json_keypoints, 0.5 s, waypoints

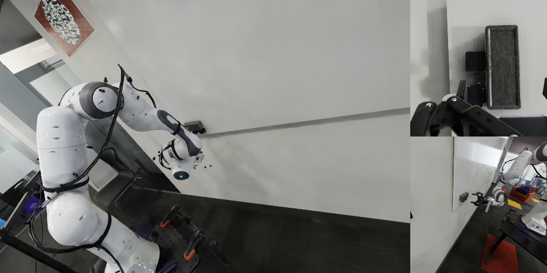R 568 318 341, 71 70 -1, 4 -2 100, 84. Camera 192 -661 829, 36 81 -47, 66 -57 -48
{"arm": {"points": [482.3, 233.9, 342.0, 566.0, 319.3, 289.2, 569.7, 316.9, 392.7]}}

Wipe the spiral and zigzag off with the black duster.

{"arm": {"points": [450.9, 203.7, 356.1, 536.0, 289.4, 306.0, 536.9, 286.4, 409.6]}}
